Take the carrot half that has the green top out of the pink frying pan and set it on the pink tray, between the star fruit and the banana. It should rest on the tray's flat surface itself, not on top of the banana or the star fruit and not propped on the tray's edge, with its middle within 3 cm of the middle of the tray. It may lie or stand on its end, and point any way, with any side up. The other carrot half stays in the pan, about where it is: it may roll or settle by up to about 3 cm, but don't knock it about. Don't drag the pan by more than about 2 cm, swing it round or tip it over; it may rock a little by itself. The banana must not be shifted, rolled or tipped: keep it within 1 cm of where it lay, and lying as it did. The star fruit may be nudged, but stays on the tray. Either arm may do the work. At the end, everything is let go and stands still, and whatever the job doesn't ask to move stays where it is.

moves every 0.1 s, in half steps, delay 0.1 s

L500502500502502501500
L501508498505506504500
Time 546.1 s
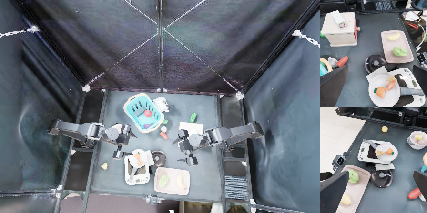C567 R515763294424562480475500597086 L461767303574564483480497402087

L504518498511510506500
L507526498515516510500
L507534501520522514500
L507538498521528515500
L507546498524532517500
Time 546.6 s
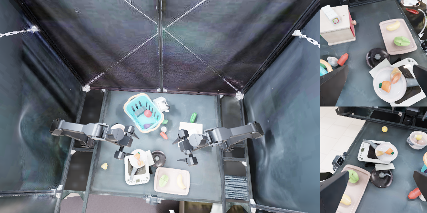C567 R515763294424562480475500597086 L462774302565573481465508407087

L506550499523536519500
L504554501523540522500
L502556501521542522500
L500554500519546521500
L498554499516548521500
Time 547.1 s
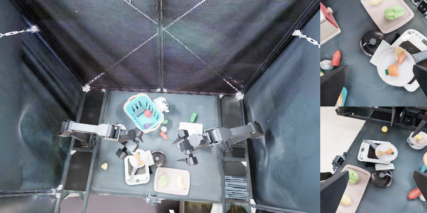C567 R515763294424562480475500597086 L463788303543587477433514427087

L497554500513550521500
L494552501509550520500
L492550501503548518500
L492546501500546518500
L492542501497544516500
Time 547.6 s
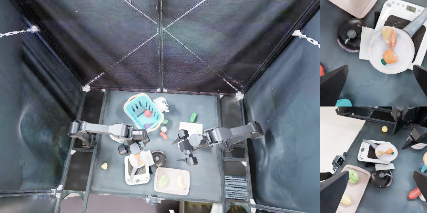C567 R515763294424562480475500597086 L461801303516594470408504462087

L492536501494540513500
L492532501494536511500
L493528499492532509500
L494524501494528508500
L494518501492522506500
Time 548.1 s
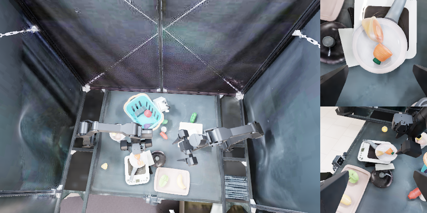C567 R515763294424562480475500597086 L459809303497593463401494492087

L496512499493516505500
L498506499496508502500
hold
hold
hold
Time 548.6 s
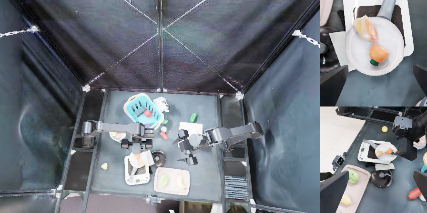C567 R515763294424562480475500597086 L458811303493592461400492499087

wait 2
L500512497500496500466
L498522493500492500466
L496524492502492501481
L498522490500492500500
L499524489500492500500
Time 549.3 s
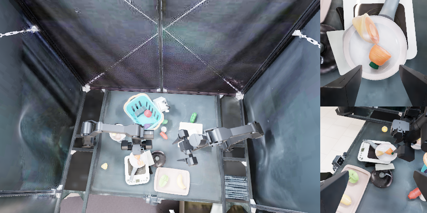C567 R515763294424562480475500597086 L458815301494592461401491494055

L499524492500492500500
L500522490500494500500
L499524489500494500500
L499522489
L498524490
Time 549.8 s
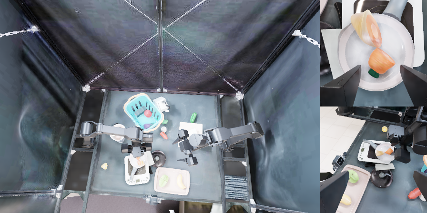C567 R515763294424562480475500597086 L457821299496592460401491489052

L499524492
L501518493
L499514494
L499512494
L501508496500498500460
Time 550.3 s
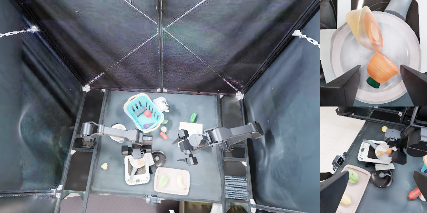C567 R515763294424562480475500597086 L457825297496592461401491489052

L501502498500498500460
L500500500500500500462
L500500500500500500465
L500500500500500500465
L500500500500500500465
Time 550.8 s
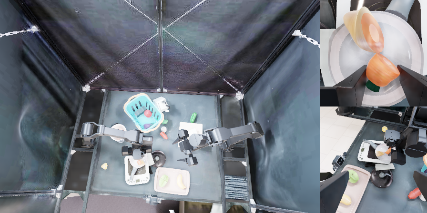C567 R515763294424562480475500597086 L457826297497592460401491488036

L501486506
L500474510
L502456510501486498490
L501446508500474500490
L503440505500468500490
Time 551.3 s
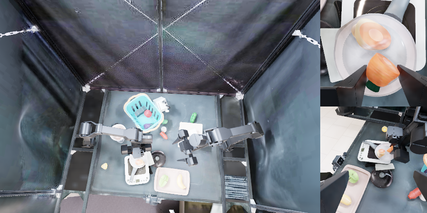C567 R515763294424562480475500597086 L457818299500592461402491480036

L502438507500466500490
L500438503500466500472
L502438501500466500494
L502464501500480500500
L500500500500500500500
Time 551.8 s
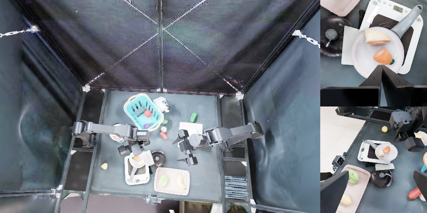C567 R515763294424562480475500597086 L458804299510592462412491454000

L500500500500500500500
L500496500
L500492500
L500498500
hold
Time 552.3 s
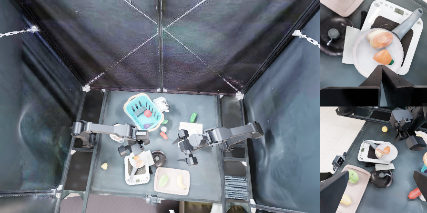C567 R515763294424562480475500597086 L458805299509592462411490455000

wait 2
L494502498500484497514
L491504492499468494514
L488508493499460494527
L488506493499460494511
L488506493499460494521
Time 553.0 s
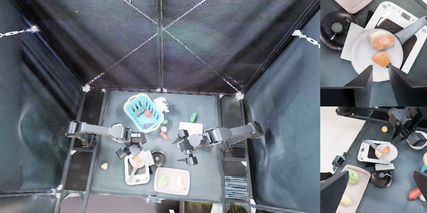C567 R515763294424562480475500597086 L456806298522592466424494435031

L488506490499460494512
L488508493499460494521
L487508494499462494512
L491504495500478497507
L494506495500480497512
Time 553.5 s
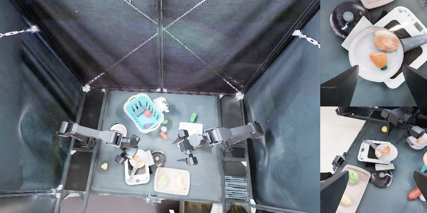C567 R515763294424562480475500597086 L453807297534591475448497415056

L493504496501476496514
L491506495500474497506
L493504496500476497512
L494506495498478496515
L494504495498478496506
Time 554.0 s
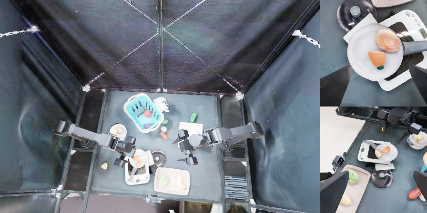C567 R515763294424562480475500597086 L451808296540590482463498407082

L494504498500482497500
L494504498501482498500
L494504498500482497500
L493504496500480497500
L493504496500480497500
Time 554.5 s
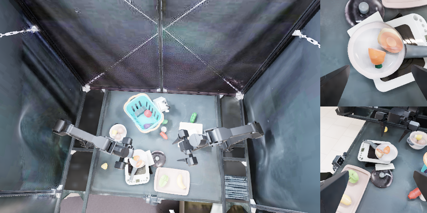C567 R515763294424562480475500597086 L449810295545589490480499402083

L493504496500480497500
L494506498500480497500
L494506498501480496500
L493504496501480496500
L496502499501488498500
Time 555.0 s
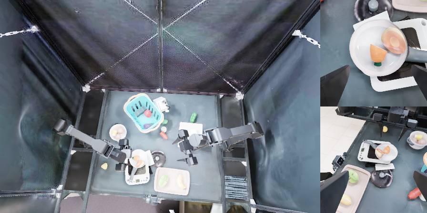C567 R515763294424562480475500597086 L448811294549587499498501400083

L498502499
hold
hold
hold
L506510499497500500495
L513522500499500502495
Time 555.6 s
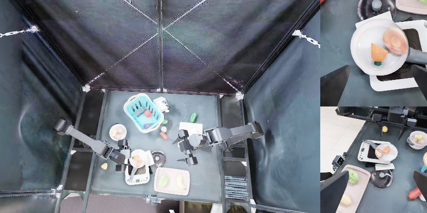C567 R515763294424562480475500597086 L448811294549587500500500400081

L514524501500500500490
L513520500500500500490
L513520500500500500490
L511520499500500500490
L510516500500500500490
